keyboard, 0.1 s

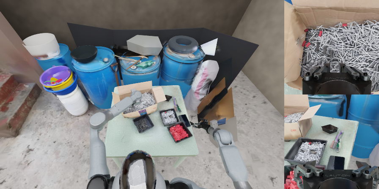R 461 992 571, -25 58 77, 94 -3 33, 101. L -83 1050 776, -12 92 38, 95 0 30, 22. Camera 1184, 0 75 66, 100 0 0

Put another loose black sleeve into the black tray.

L> a5 f15 w6 k1 q1
